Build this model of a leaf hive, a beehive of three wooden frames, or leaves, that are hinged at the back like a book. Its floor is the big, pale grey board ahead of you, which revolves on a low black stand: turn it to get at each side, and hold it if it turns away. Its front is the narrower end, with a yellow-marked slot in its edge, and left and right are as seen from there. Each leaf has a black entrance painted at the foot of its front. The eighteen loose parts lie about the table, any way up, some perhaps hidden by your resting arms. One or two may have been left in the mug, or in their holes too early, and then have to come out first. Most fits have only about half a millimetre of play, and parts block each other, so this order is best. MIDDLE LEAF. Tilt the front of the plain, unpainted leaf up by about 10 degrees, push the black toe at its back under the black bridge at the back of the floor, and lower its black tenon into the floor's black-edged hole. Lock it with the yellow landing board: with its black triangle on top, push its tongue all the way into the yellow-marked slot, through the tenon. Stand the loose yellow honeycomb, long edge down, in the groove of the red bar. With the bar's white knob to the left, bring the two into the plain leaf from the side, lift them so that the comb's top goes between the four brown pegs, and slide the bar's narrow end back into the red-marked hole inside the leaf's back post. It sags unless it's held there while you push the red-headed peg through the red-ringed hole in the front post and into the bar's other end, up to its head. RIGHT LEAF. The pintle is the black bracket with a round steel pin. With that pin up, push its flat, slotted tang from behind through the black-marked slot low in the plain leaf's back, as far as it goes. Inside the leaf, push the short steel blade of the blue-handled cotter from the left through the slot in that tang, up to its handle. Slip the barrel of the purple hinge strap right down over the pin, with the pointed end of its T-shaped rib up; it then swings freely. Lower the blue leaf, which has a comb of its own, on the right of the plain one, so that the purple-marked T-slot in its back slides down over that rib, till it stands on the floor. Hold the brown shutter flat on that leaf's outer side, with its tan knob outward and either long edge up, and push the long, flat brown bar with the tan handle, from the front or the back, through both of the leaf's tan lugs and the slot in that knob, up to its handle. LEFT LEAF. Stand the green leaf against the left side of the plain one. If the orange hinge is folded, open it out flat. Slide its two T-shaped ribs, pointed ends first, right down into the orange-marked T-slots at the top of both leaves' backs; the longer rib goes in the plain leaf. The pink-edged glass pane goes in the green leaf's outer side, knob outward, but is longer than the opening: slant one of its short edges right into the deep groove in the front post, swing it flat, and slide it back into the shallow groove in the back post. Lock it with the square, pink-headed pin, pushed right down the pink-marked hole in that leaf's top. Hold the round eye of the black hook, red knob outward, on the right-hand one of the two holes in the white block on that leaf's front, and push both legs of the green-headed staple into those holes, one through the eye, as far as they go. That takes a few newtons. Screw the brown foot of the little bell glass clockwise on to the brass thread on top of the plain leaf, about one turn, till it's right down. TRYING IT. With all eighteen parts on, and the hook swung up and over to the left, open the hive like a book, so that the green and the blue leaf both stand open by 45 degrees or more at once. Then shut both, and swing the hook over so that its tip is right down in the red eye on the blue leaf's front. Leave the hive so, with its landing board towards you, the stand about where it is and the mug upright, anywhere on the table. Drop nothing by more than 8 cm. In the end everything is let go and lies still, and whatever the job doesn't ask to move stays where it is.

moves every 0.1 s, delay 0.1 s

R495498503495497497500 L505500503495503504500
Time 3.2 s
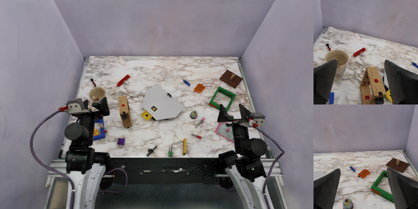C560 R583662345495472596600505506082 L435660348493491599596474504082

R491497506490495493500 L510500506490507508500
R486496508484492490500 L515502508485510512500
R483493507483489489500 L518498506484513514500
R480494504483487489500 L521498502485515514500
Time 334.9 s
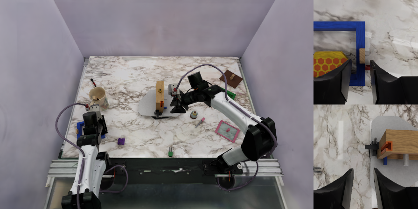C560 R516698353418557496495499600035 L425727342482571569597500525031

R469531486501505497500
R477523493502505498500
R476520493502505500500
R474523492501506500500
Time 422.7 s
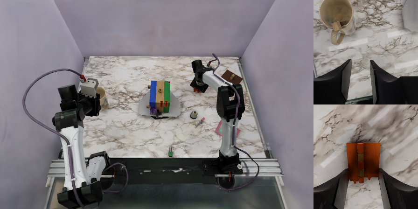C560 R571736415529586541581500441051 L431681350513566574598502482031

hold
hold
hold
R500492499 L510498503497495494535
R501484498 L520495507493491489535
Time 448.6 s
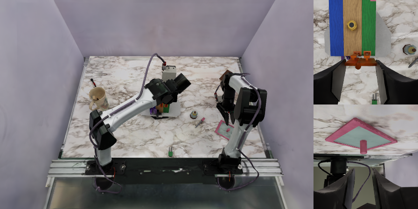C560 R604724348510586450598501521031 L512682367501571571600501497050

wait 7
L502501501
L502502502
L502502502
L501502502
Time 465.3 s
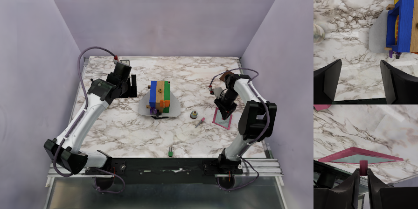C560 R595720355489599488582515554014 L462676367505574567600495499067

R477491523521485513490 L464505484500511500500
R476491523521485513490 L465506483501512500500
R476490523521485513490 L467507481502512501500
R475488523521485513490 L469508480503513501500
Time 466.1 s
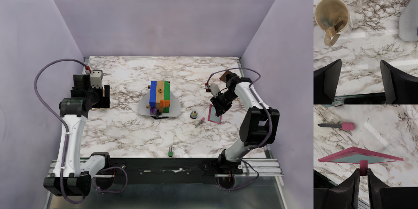C560 R586719361470595504567518572014 L434680354505571570600499494067

R471482523525483514490 L490505485508514502500
R468480525527481515490 L502503495505514501500
R465478526529480516490 L511502503503513499500
R464476527530479517490 L511503505501510498500
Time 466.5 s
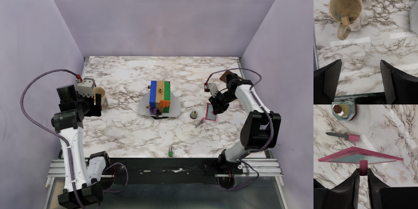C560 R580717363459591512556515581014 L428680349506567574599503489067

R463474528531479517490 L509503504501508498500
R463473528532479516490 L508504504501506498500
R463472527533478516490 L507503503500505498500
R462470526534478516490 L504503502500503498500
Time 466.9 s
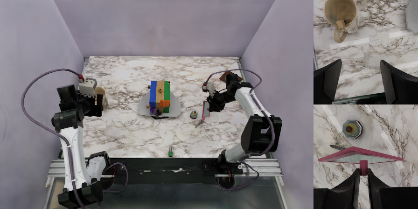C560 R573715367446582520542506590014 L430681350510567574599502484067

R463467525534478516490 L503500502
R463465523535478516490
R462464522535478516490
R462463521536478516490
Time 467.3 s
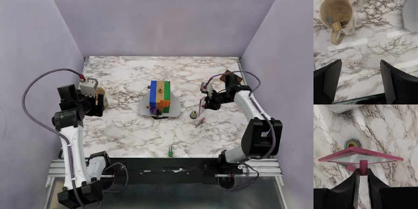C560 R566712370434571525528493596014 L431681350513566574598501482067

R462462520536478515490
R462462518536478515490
R462463518537478515490
R461465517537478515490
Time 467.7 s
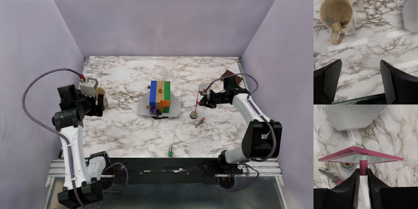C560 R558709373424559527516476596014 L431681350513566574598501482067

R461467516537479515490
R461468515537479514490
R464470513535480513490
R467470511533481513490
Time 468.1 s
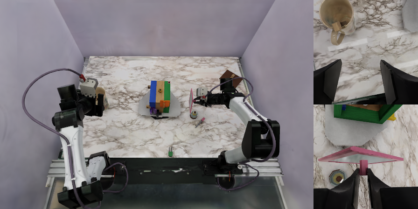C560 R551708375415546526505458591014 L431681350513566574598501482067

R470477511529484511490
R472486510525486510490
R472491509523488509490
R473493508522488508490
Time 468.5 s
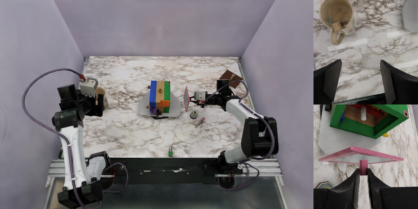C560 R545709378410538524500447585014 L431681350513566574598501482067

R475490507521489508490
R477486506520490508490
R478485504519491508490
R479485502517491508490
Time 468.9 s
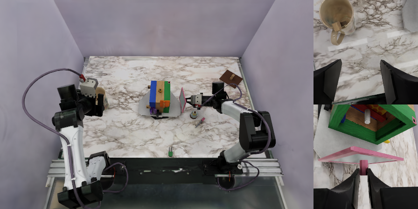C560 R541714379409534522498440580014 L431681350513566574598501482067

R479485501516491507490
R479484501515492507490
R480484501513493506490
R480484500512494506490
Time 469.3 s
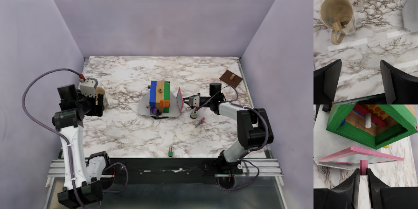C560 R537715380407531521496436577014 L431681350512566574598501482067

R483484499510495505490
R484485499509495505490
R485486500509496504490
R485487502509496504490
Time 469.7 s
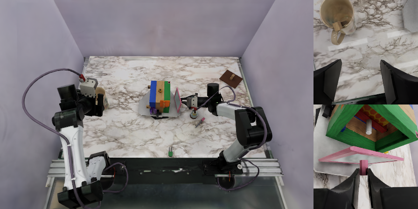C560 R534715379406529520496435576014 L431681350512566574598501482067

R487487501509497504490
R490486501509497503490
R492486501508498503490
R494486501508498503490
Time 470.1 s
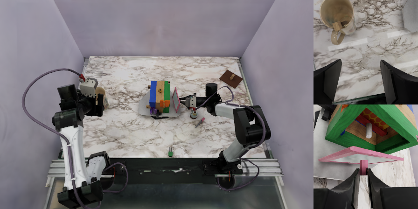C560 R533715380406528519496435575014 L431681350512566574598501482067

R494486501508498503490
R494487501508498503490
R494486501508498502490
R495487502508498502490
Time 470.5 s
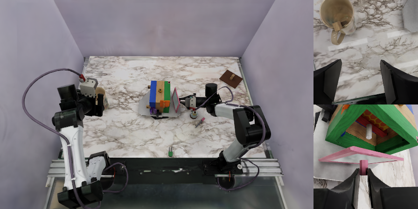C560 R532715379406527519496434575014 L431681350512566574598501482067

R497488503507499502490
R499489503506499502490
R499492501504499501490
R500494500
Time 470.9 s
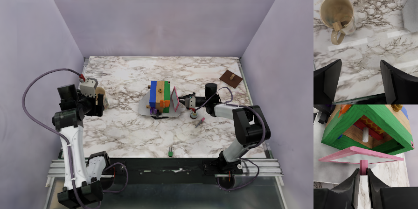C560 R531713380405525520496430571014 L431681350512566574598501482067

R500496499
R500496499
R500496499
R500498499
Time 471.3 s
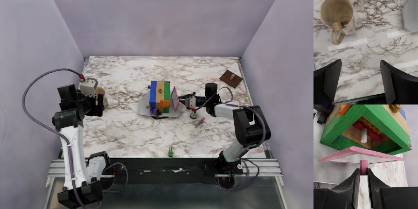C560 R531712380405525520496429571014 L431681350512566574598501482067

hold
hold
hold
hold
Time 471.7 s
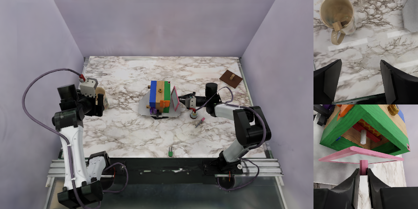C560 R531712380405524519496429570014 L431681350512566574598501482067

hold
hold
hold
hold
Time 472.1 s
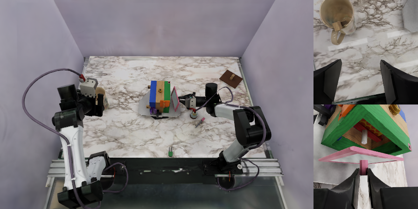C560 R531712379405525519496430571014 L431681350512567574598501482067

hold
R497499501
R495500501
R493500502500501500490
R491500502
R490501503501503500490
R491501505501504499490
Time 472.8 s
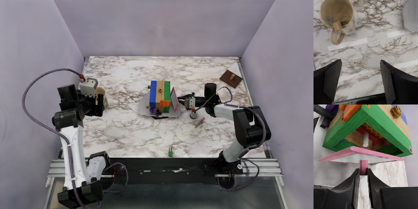C560 R529712378405524517495430571014 L431681350512567574598501482067

R493503507501505499490
R494505506500505499490
R496506506500504498490
R497508506500504497490
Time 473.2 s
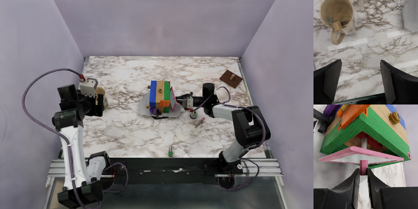C560 R526711379405524518495428570014 L431681350512567574598501482067

R498509505499504497490
R498509505499504496490
R498508505499504496490
R498507505500504495490
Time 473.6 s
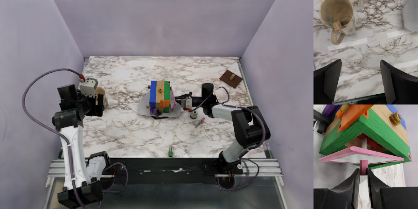C560 R526712379405526519495429570014 L431681350512567574598501482067

R498505506500504495490
R498503507501504495490
R498500507502504495490
R499500507502505495490
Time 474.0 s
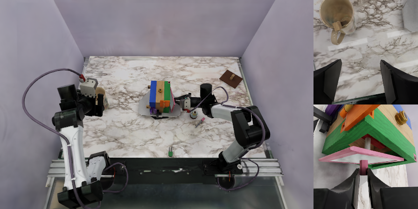C560 R525713379406529519493429570014 L431681350512567574598501482067

R499500506501505495490
R499500506501505495490
R499500506501505495490
R499500506501505495490
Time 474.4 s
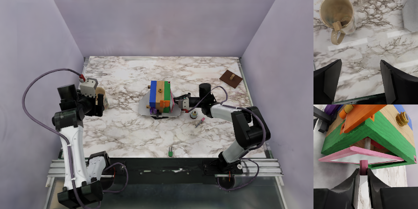C560 R524713379407531521492429570014 L431681350512567574598501482067

R499500506501505495490
R499500507501504495490
R500500506501504495490
R500500506501504496490
